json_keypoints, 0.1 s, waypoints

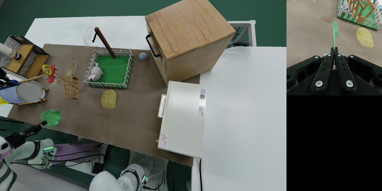R 219 162 207, 74 -12 -67, 14 -94 31, 4. L 392 314 364, -4 3 -100, -93 -38 2, 21. Camera 295 -561 810, 29 24 -93, 21 -96 -18
{"right": {"points": [130.3, 176.1, 286.5, 217.1, 173.4, 202.8, 220.3, 151.1, 210.3]}, "left": {"points": [396.3, 309.5, 484.0, 372.4, 305.7, 364.7, 410.7, 321.4, 363.7]}}

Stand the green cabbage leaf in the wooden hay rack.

{"right": {"points": [131.0, 176.1, 287.2, 217.3, 171.7, 203.4, 220.1, 152.8, 209.6]}, "left": {"points": [392.3, 359.4, 455.3, 381.1, 360.0, 335.4, 400.6, 364.3, 335.2]}}
